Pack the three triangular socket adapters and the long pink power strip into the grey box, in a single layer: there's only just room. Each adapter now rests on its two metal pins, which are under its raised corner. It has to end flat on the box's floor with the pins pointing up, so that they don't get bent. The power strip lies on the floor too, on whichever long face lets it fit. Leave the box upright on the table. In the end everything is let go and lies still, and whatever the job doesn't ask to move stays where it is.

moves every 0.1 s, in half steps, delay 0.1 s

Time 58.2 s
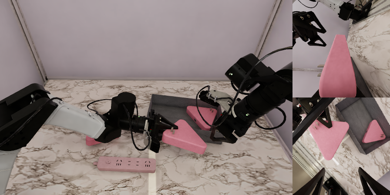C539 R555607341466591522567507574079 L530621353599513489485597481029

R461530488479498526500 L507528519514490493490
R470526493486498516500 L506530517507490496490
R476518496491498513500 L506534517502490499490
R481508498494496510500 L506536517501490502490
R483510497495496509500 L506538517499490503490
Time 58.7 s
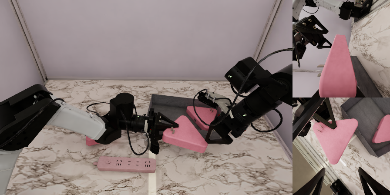C539 R552609340459590516567518572079 L530620353599509490490599488029

R487510495495496507500 L504534513499492503490
R487510495495496507500 L503522510498494501490
R489508496494496505500 L503504505
R492506497495496504500 L501492502
R497504499 L502492499
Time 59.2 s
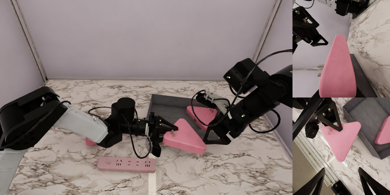C539 R550611339456589513566522572079 L530626355599511494489598487029

L501494497
L499496498
hold
hold
hold
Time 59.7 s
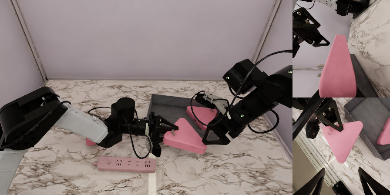C539 R550611339456589512565523572079 L530625355599510494489599487029

R493514504503502501500
R485528505503502505500
R477542507501504506500
R471538510502504508500
R468528511504504509500
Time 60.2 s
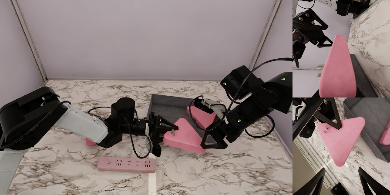C539 R549617339456589512566523572079 L530625355599510494489598486029

R468522511504504509500
R473516509502504508500
R478514509500504504500
R478512506
R479516503
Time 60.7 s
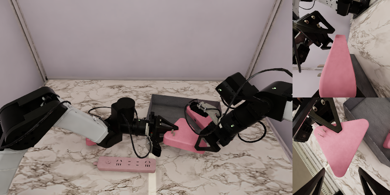C539 R546621341453587514566524572079 L530625355599510494489598486029

R480518501
R483518502
R484516503
R487512502
R492506502
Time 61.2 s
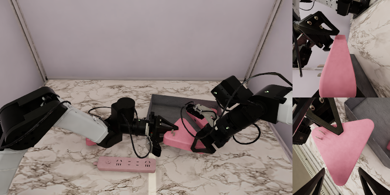C539 R544624342452587514565525572079 L530625355599510494489598486029

R493504499
R495502498
R495502498
R496504500
hold
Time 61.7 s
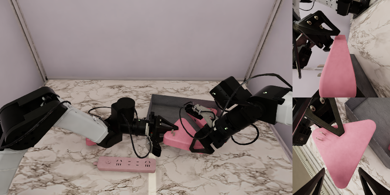C539 R543624341452586514565525571079 L530625355599510494489598486029

hold
hold
hold
hold
hold
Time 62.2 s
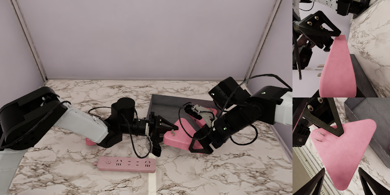C539 R543624342452587514566525571079 L530625355599510494489598486029

R500498500501500502460
R500498500501500502460
R502500499500500500460
R502500499502500499460
R503500501502500499460
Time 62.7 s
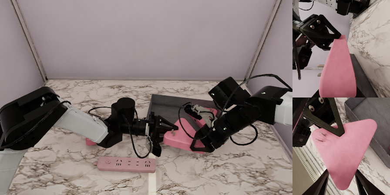C539 R542624341452587514566525571059 L530625355599511494489598486029

R503500501502500499460
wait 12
L502498499500500500540
L502498499500500500540
L502498499500500500540
R495494498 L501508502499498503526
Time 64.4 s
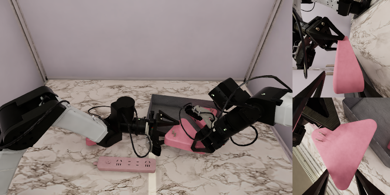C539 R544625342454588515568523570059 L530622355599509493490599488069

R493490499 L502522504497498504522
R493490499500498504490 L502524504498498505513
R493490499 L502524504
R493490499 L502522504
R493490499 L502522504
R493492499 L502522504
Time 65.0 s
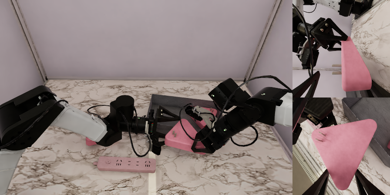C539 R544625341454588515567524570059 L530622355599509493491599488091

R494492501 L502522504
R494492501 L491520504
R496494502 L480514505
R492488515498506501490 L453500505
R488484530496514497490 L430494503
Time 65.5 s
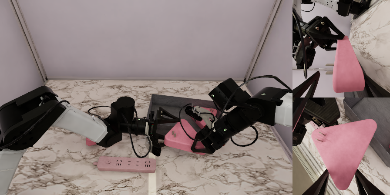C539 R543625341453587514567525570059 L530626354599511493488598486091

R477476562491534491490 L397464508500494500500
R472482589482554482490 L381418511505490496500
R470490617479574475490 L365396506504486498500
R474498629479588470490 L360396501501482502500
R481514625480596468490 L350422498497480508500
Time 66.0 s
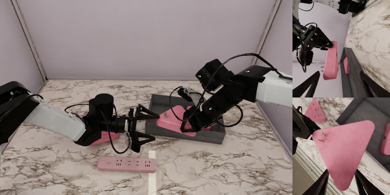C539 R534616358460590520583525550058 L508618357599514503487598482091

R487526620482600467490 L341454498491476513500
R497540613486604467490 L336492498488474517500
R504548609490606465490 L335518496485474520500
R513562594495598467490 L339544494484476521500
R519572580499590467490 L342558490483476520500
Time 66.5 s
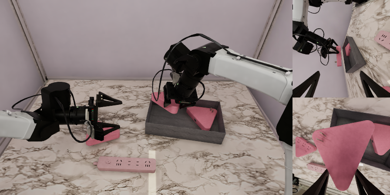C539 R525617383483594529598518499058 L477611360595521524484596476091

R531576549499570471490 L349576487484478517500
R535570530500554473490 L355588482484482517500
R537554516502536477490 L370598481486486513500
R532536511504524480490 L381604480488488512500
R527528509505516482490 L416600479491494509500
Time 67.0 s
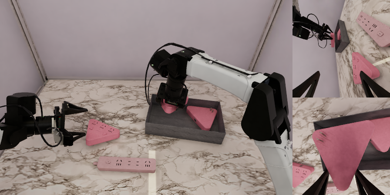C539 R525626388498595530595510472058 L447626362585534541481591464091

R524526508503512483490 L445592482494498505500
R524526508503510483490 L485566487
R524526508503508483490 L504540494504506498500
R524526508503508483490 L513506498512506497500
R523526506501506484490 L511492499512506497500
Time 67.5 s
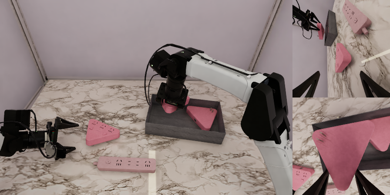C539 R526626389501595531595509469058 L440640361582540542478588457091

R520524504500506487490 L506490495509504496500
R513516500500504491490 L504494494505504496500
R510508497 L503496492
R507502496 L504498489
R505500496 L504500489
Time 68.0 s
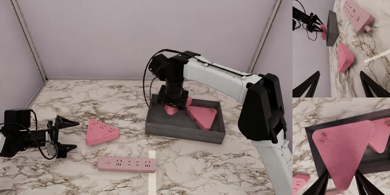C539 R528629390507595532594504467058 L441639362582538543478590461091

R501498497 L505498491
R501496497 L504496494
R499496498 L503496496
R499494498
R499494498
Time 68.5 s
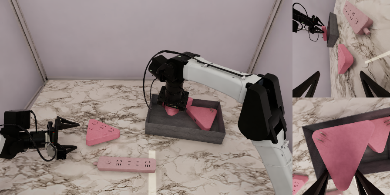C539 R529630389508595531594503467058 L441639361583537541479590462091

R497494499
R499494498
R499494498
R489504505503498501490 L502510499503498501500
R480512514505498502490 L504518500506498499500
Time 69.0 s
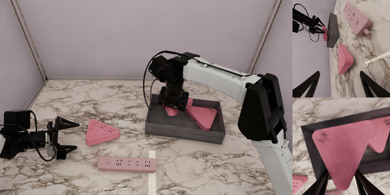C539 R529630389508595531594503467058 L441639361583537541479590462091

R468526525510498502490 L507524501509498500500
R458542536514498502490 L508524507509496500500
R455560544513498500490 L510516515512496501500
R458574547512500501490 L508510521510496502500
R466570544507500501490 L510508524510494502500
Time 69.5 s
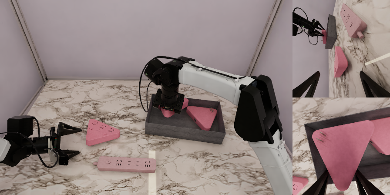C539 R524637391508594533595503469058 L444644359585535540480591462091

R472556543508502503490 L510506524508494503500
R475544539509502505490 L519506529506492504500
R476536536511502504490 L521508530503492505500
R478524533511502504490 L517510530500490504500
R483520528509502505490 L513510531498490505500
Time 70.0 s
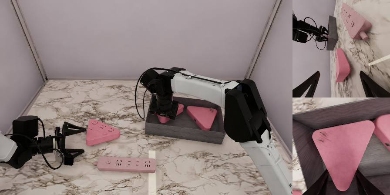C539 R522646394508594534595503469058 L448644360586532540480592467091

R485516525508500503490 L511510532498488505500
R487514524508500503490 L513512531498490505500
R488516521505500502490 L510512531498490505500
R492516520 L507508528496490506500
R493516517 L504502527496488506500
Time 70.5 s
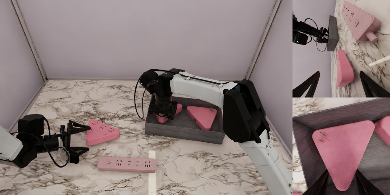C539 R521646395507593535595505469058 L451644362586532540481593468091

R493514517 L503498525496490506500
R491512518 L502498523496490506500
R493514517 L500498522498490505500
R493512517 L499498521500490504500
R494504514 L497496521500492504500
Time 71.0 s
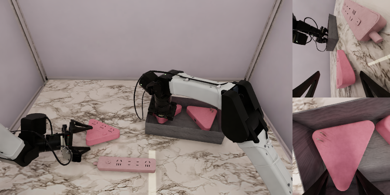C539 R520648396507593535595504469058 L452644363585534541480592466091

R495498509 L497496521500492504500
R497498504 L497496521500492504500
L498496519502494504500
L497496512
L499494507
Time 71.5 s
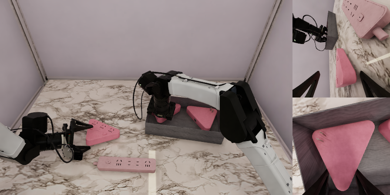C539 R519648397507593537595506469058 L452645365583536543479591464091

L500494504
L502494504
L501494502
L501496502
hold
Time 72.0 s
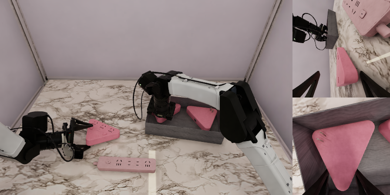C539 R519648397507593537595506469058 L451645366583536543480591464091

hold
R501498497500500500514 L500498500502500499460
R499498498500500500508 L502498499502500499460
R499498498500500500507 L500498500502500499460
R501500497 L500498500502500499460
L500498500502500499460
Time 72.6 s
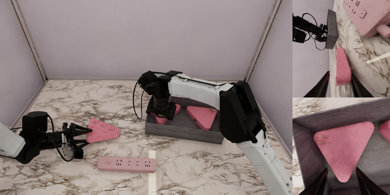C539 R519648398506593537595506469066 L451644366583536543480591464030

L500498500502500499471
L502498499502500499471
L500498500502500499471
hold
hold
hold
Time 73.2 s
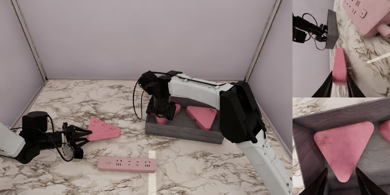C539 R519648398506593537595506469066 L451644366583535544480591465030

hold
hold
L500502496
L500504496
L500504496
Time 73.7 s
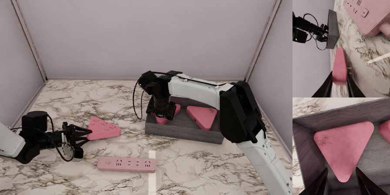C539 R519648398506593537595506469066 L452644366583535544480592466030

L501504497
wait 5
R500488500 L500492500
R502478499 L500482500
R501452497 L499456498496500500490
R499426498504498498500 L498430496
R500390491510486493500 L502408495482498500490
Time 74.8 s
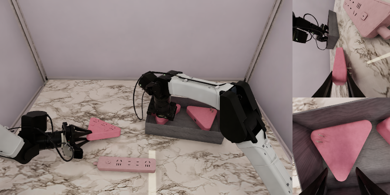C539 R520646397508593536595504469066 L451641365583535544480591464030

R508376480515476486500 L505398496467498501490
R520372459523460469500 L515412490440496500490
R523364447533448462500 L523432478419496502490
R530378439537438453500 L537458471402494504490
R529392446540434449500 L545472469394494505490
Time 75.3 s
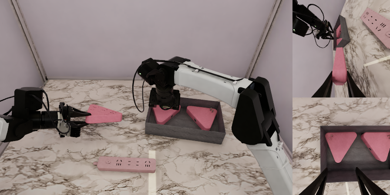C539 R523625388511587548599492491066 L456620366584541536483583447030

R525410459544432449500 L557476475391492504490
R519422466547432450500 L565480482391490504490
R516434465547430450500 L575486485392488506490
R511434468548430452500 L583482488394488505490
R507438468551430453500 L596480496395490504490
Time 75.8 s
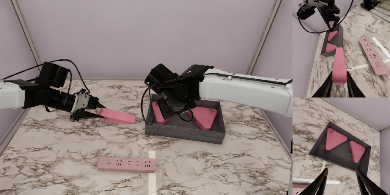C539 R530614374510572569587461529066 L472614366583555510484541410030

R505444469551430455500 L602478499396490502490
R501458466551430455500 L613480503397490499490
R499464465550430456500 L621480501397492499490
R496472464550430458500 L623482502403494496490
R492478461550430458500 L622482505407496496490
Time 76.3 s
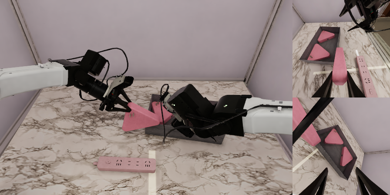C539 R536612362493554584552430549066 L496614374582556487490491401030

R491492460550432458500 L597486497420496497490
R489502459549432458500 L575482494434498497490
R479512475543438466500 L538476482452500497490
R468518489538444473500 L514466478467502496490
R457508512529458486500 L497464475478504495490
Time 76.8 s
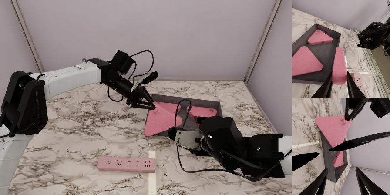C539 R541619353473541587510411545066 L512617378583550475495462408030

R451500524520468495500 L495462476484506494490
R458488527514480502500 L497462479488506493490
R465490519509486505500 L497462479488506493490
R471490510505490506500 L496468482490506494490
R477492507504494507500 L495476485493506495490
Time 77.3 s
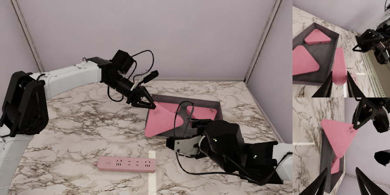C539 R537620355465536586500408538066 L512615376583548471494457410030

R481496507503496505500 L497484488496504497490
R482498509503496505500 L497490495
R486498507500496504500 L499494498
R489496505 L499494503
R495494503 L501496502
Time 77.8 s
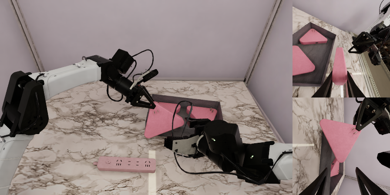C539 R536620356463535586501408538066 L512613374583546468492454412030

R495492503
R496494502
R498496501
R499496503
R499496503
R499496503
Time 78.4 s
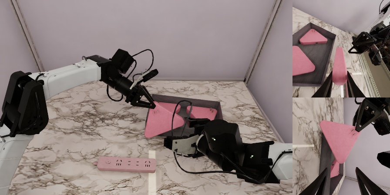C539 R535620356462535586501408538066 L512613374583546468492454412030

R498496501
hold
hold
hold
hold
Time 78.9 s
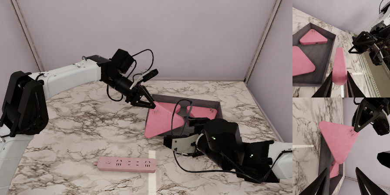C539 R535619356462534586502407538066 L512613374583546468492454411030

hold
hold
hold
hold
R495508513503500501514
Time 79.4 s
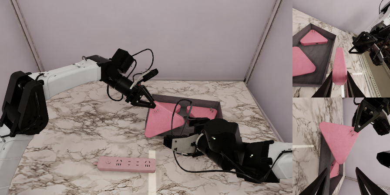C539 R535619356462534586502407538066 L512613374583546469491455411030

R489516528506498504514
R482520540507498505510
R479514544508496507500 L498504501
R477502536509492509500 L498504501
R476490529511492508500 L498506501
